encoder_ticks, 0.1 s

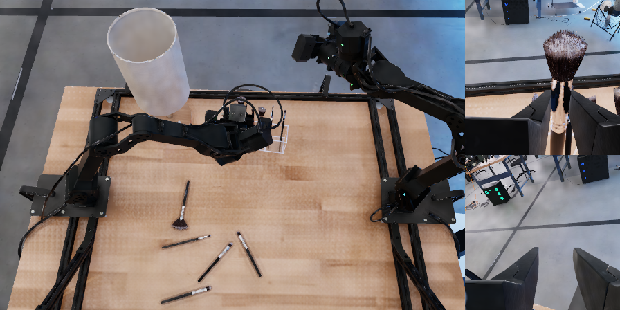R joints -45 85 68 -4 15 30, 359 -158 301, 83 46 -32, 33 -86 -38, 25. L joints 10 120 85 -19 -61 -51, 229 15 143, 91 -13 -39, -14 -99 1, 13. Camera -326 35 1025, 42 0 -91, 2 -100 1
1538,3011,2824,2008,2222,2385,25,2167,3410,3018,1826,1353,1463,13

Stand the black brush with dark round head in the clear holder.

1538,3011,2824,2008,2222,2385,25,2163,3425,3004,1845,1350,1450,0
